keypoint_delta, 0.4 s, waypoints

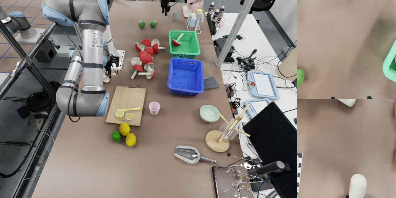R -305 958 906, 0 100 0, 3 0 -100, 20. L 160 774 1546, 0 100 0, 44 0 -90, 52. Camera 1011, 1 82 58, 100 -1 0

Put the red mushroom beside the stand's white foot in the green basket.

R501476501500499481499500520 L499499500504501496500501504
